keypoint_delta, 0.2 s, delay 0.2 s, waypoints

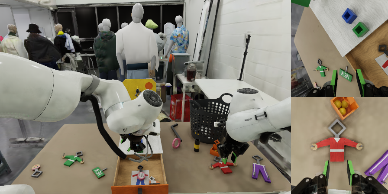R 362 543 657, -2 99 15, 99 0 15, 40. L -92 463 670, -35 80 49, 66 58 -47, 37. Camera 611, -1 34 94, 100 2 0

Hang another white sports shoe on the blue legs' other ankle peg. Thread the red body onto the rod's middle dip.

R500500500504500501495500499 L517510499530513471517539458
